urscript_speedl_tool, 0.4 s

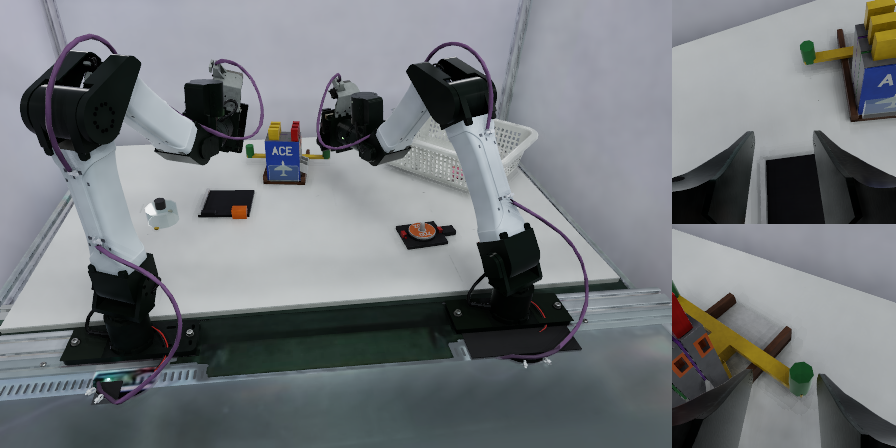R -18 505 1131, -51 11 86, 86 0 51, 47. L -238 439 994, -1 18 98, 98 20 -3, 45. Camera 607, 0 56 83, 100 0 0

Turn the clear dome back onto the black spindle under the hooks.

speedl(in_tool([-0.001, -0.001, -0.001, 0.00, 0.00, 0.00]), a=5) # right
rq_move(121) # right
speedl(in_tool([-0.094, -0.093, -0.055, -0.20, -0.50, 0.01]), a=5) # left
rq_move(127) # left
